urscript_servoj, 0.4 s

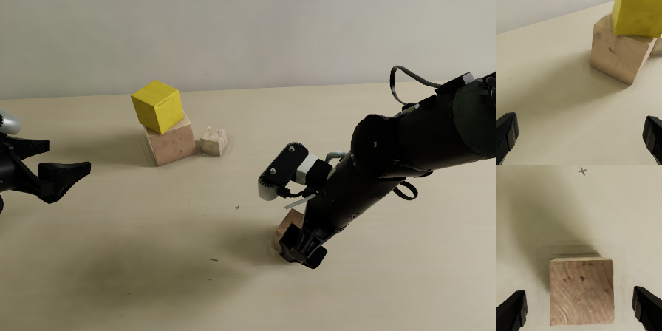R joints 31 107 -47 23 21 -44, 277 -98 51, 18 26 -95, 82 -57 -1, 89. L joints 22 115 -38 64 -50 -19, 400 296 90, 75 -45 -49, -52 -86 0, 99. Camera 12 -21 482, 68 1 -73, -1 -100 -2
servoj([0.5416, 1.8726, -0.8164, 0.3968, 0.3672, -0.7668]) # right
rq_move(26) # right
servoj([0.3825, 2.0094, -0.6621, 1.1154, -0.8792, -0.3333]) # left
rq_move(2) # left

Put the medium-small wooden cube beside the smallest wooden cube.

servoj([0.5509, 1.9376, -0.8325, 0.4704, 0.3114, -0.8408]) # right
rq_move(25) # right
rq_move(0) # left
